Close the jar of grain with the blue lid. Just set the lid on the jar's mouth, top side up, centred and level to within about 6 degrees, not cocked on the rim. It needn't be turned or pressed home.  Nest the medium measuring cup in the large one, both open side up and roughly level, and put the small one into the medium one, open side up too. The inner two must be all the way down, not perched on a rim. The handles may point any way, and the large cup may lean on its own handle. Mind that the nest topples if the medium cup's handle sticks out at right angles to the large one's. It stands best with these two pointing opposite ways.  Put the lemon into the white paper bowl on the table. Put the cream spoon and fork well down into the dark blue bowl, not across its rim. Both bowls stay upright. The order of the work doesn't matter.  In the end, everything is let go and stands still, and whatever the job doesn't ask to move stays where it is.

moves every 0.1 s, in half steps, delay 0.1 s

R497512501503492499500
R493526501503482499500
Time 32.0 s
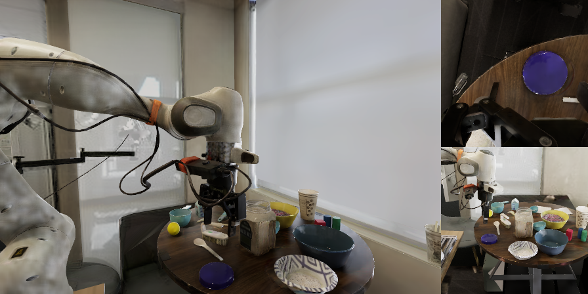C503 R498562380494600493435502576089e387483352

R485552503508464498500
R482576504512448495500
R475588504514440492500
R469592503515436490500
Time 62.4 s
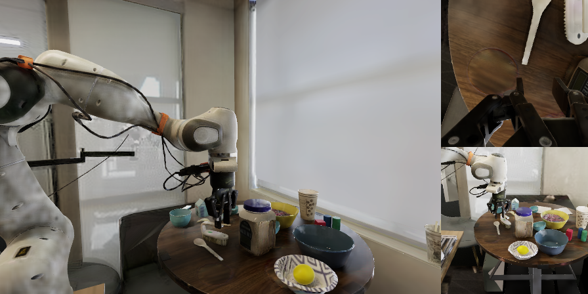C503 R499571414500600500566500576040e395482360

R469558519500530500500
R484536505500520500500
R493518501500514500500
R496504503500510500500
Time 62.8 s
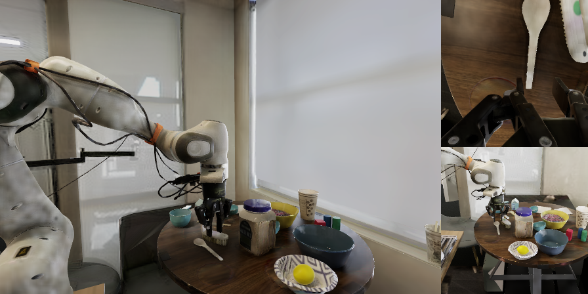C503 R494580418500600499575500566040e394482360

R498498504500508500500
R498498504500506500500
R496498503500506500500
R496498503
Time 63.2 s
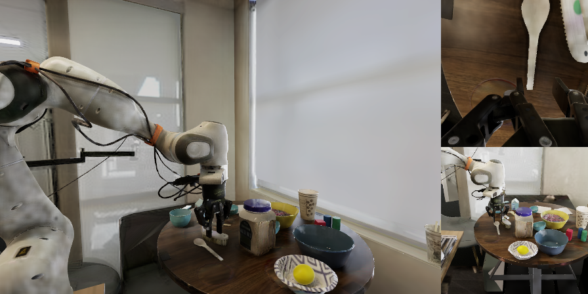C503 R494580418500600499576500565040e394482360

R496498503
R496498503
hold
hold
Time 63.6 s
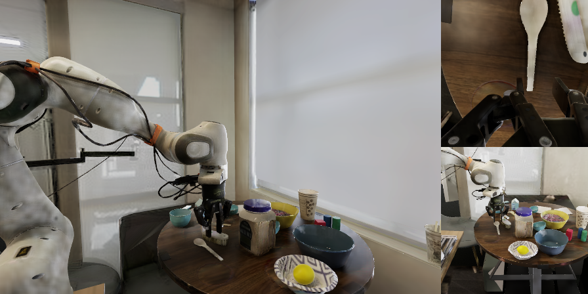C503 R494580418500600499578500563040e394482360

hold
R500498496
R500498496
R502508496
R501520498
R500542500
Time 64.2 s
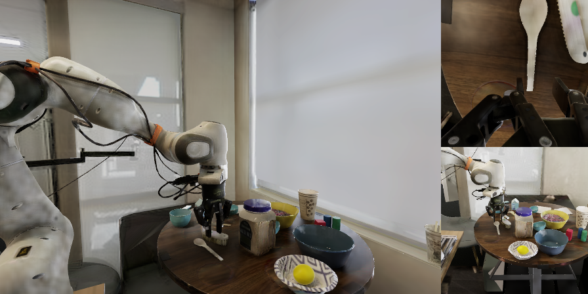C503 R494580418500600500578500563040e394482360

R500560500
R502566501
R504564502
R505556503
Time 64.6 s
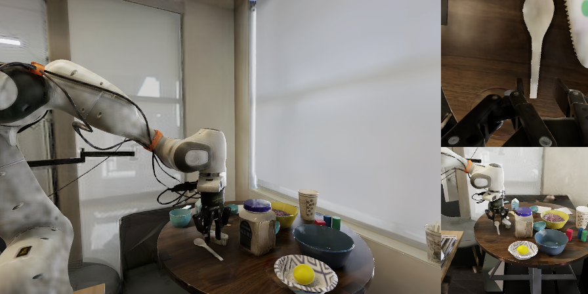C503 R493586418500600500578500563040e395482361

R507548504
R507542504
R508538502
R506528501
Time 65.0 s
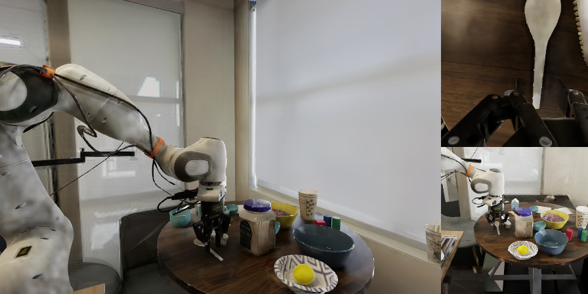C503 R493593418500600500578500563040e397481362

R506520501
R506514501
R506512501
R506512501
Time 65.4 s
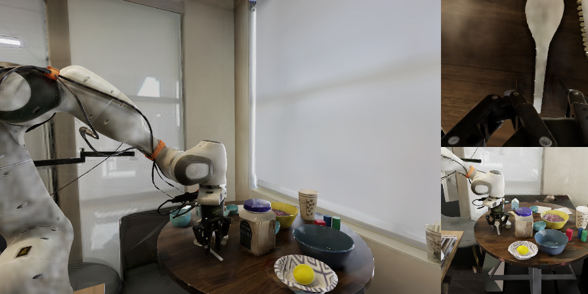C503 R493595418500600500578500563040e398481363

R506510501
R504508500500498500461
R504504500500498500461
R503500499500498500464
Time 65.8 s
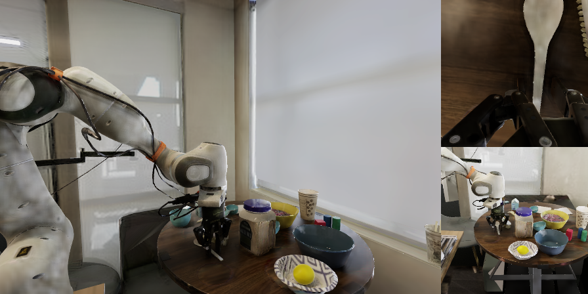C503 R494596418500600500577500563031e399481363

R503498499500498500474
R501498498500498500484
R501498498500498500489
R501498498500498500489
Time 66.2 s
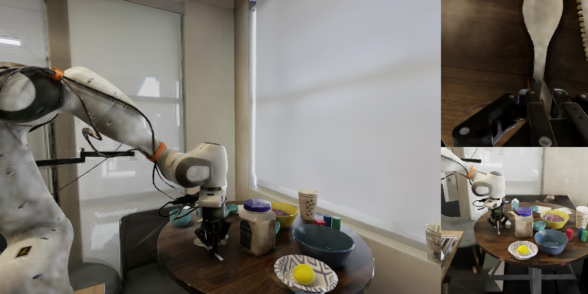C503 R494596419500600500577500563012e400481363

R501498498500498500489
hold
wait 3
R501488498
R501476498
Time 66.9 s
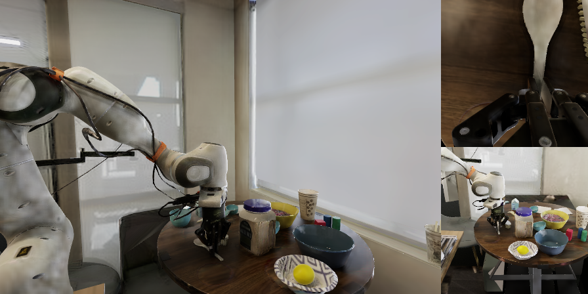C503 R494596418500600500577500564012e399481363

R501454498
R499434497
R496418495
R494412494
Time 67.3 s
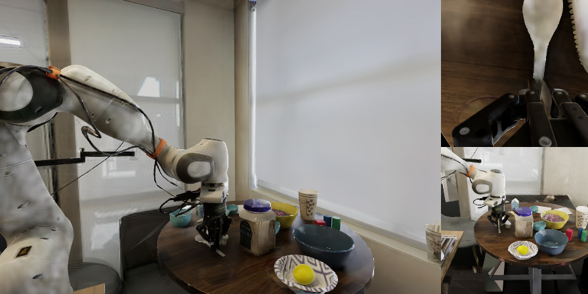C503 R495592419501600500577499564012e398481362

R494424494
R494440494
R491462495
R491480495
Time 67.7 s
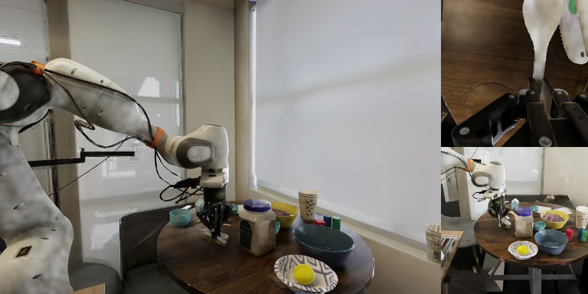C503 R496582419502600501577498564012e395482361

R489490494
R489492494
R489492494
R491492495
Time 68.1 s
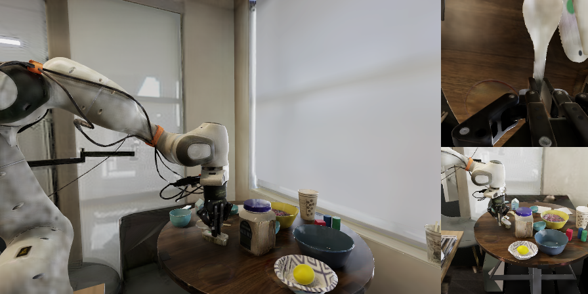C503 R496581419501600501577499564012e395482360

R493492496
R494492499
R496494500
hold
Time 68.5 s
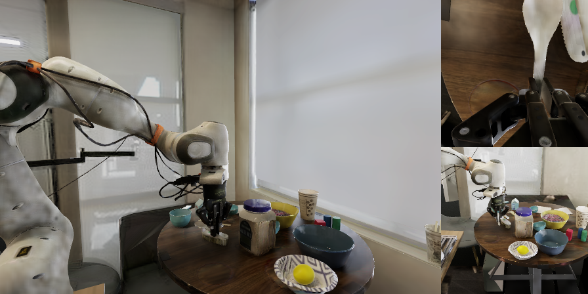C503 R495580418500600500577500564012e394482360

hold
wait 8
R501488503
R502472501
R506438501
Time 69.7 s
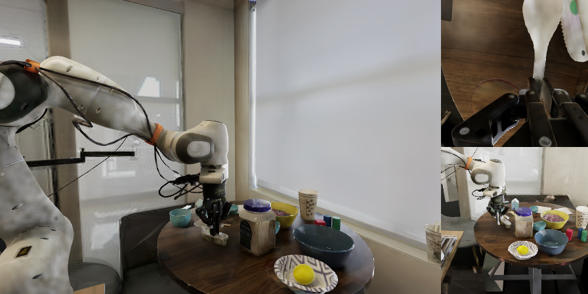C503 R495579418500600500577500564012e394482360

R512410500499498497490
R534378500498496495490
R554358497499492493490
R591362492496486491490
